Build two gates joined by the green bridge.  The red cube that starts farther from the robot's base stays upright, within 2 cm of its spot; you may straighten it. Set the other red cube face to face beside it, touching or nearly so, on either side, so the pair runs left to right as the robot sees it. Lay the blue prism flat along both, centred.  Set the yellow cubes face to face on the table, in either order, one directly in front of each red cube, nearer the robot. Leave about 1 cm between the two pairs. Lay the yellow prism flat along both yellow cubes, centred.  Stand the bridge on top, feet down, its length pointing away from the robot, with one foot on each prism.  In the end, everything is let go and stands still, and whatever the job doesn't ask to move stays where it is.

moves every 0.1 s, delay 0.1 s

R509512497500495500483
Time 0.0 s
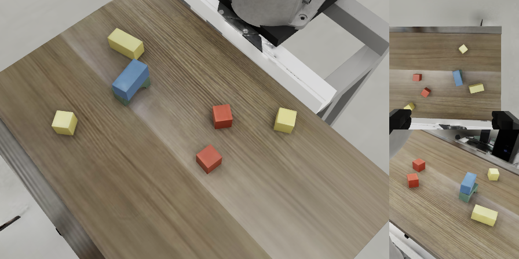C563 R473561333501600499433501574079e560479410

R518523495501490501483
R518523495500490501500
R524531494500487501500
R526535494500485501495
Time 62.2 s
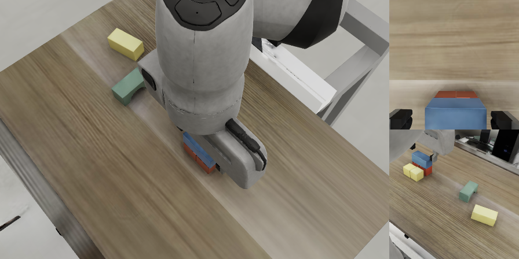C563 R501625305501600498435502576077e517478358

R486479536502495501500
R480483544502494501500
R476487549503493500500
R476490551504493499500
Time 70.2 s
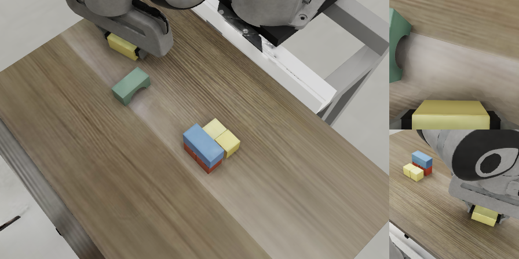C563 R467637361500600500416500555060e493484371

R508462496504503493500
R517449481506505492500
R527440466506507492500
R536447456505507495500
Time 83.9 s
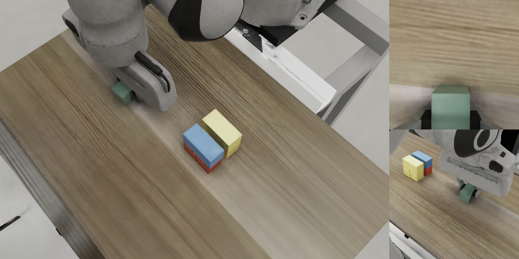C563 R471638338501600500427500569029e498485358

R500499500500500500495
R500499500500500500495
R500499500500500500506
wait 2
R501492501
R502485501
R505472499
R509460498500501500500
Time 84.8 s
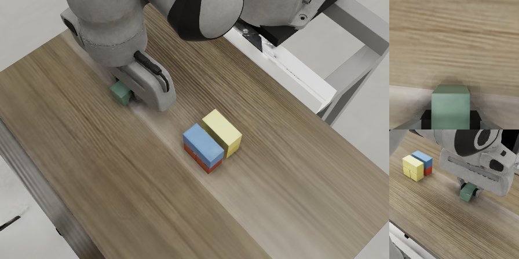C563 R470637337500600500427500569029e499484359

R524450488500502499500
R537443479500503499500
R546450473500503499500
R549460473500503500500
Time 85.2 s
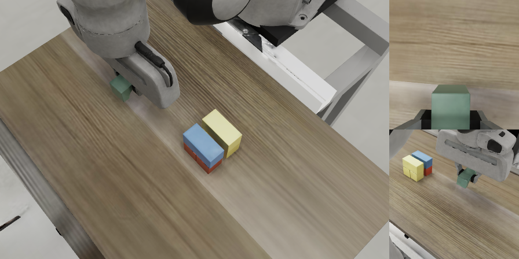C563 R474626332500600500429500570029e511477366

R548470475
R537482485501502500500
R535489484
R535493482502502499500
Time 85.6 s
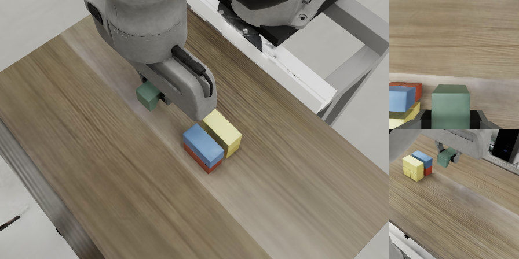C563 R486617323500600498431501572029e523473372

R539495478502502499500
R533496481502502499500
R531498481502502499500
R526501482502502499500
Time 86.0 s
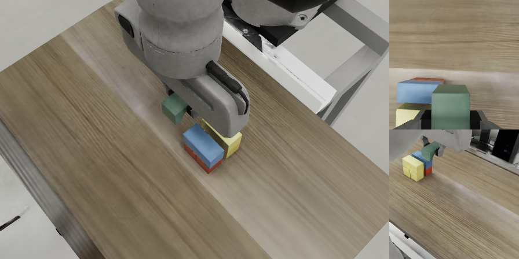C563 R495616317499600498432501574029e527473372

R524502482502502499500
R521504484
R516509488503501498500
R512514492503500498500
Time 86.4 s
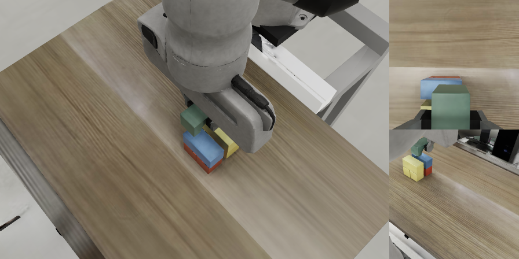C563 R501616312499600498434501575029e528473371

R509516494503500498500
R507517495
R506514494
R504514495
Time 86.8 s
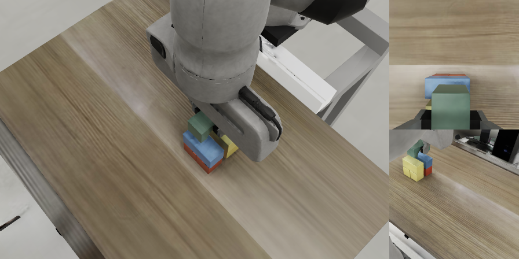C563 R504618311500600500435500576029e526474368

R503514495
R502515496
R501513497
R500511498
